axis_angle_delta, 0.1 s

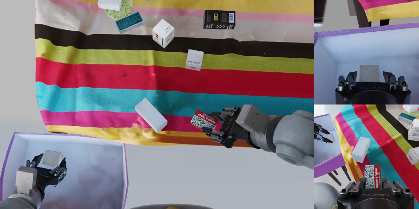R 350 -68 83, 29 52 -80, 88 -48 1, 31. L 297 339 -129, 60 -11 -80, -19 -98 0, 63. Camera 100 48 1222, 25 0 -97, 0 -100 0

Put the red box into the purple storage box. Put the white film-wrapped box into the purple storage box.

right position: 0.0 0.0 0.0; gripper: 0.0
left position: -0.1 0.0 -0.1; rotation: -0.32 0.84 -0.44 0.3; gripper: 6.4
